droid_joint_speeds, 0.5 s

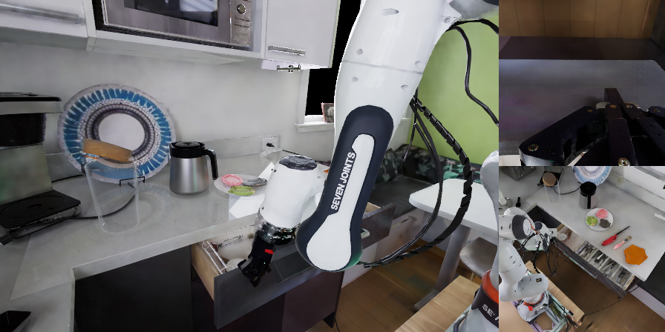R joints 59 21 -19 -152 0 186 37, 377 283 -77, 24 8 -97, -9 99 6, 0. Camera -33 553 378, 82 -48 -30, -49 -87 4

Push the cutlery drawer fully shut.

[0.05, 0.35, -0.15, 0.21, 0.04, 0.44, 0.00, 1.00]
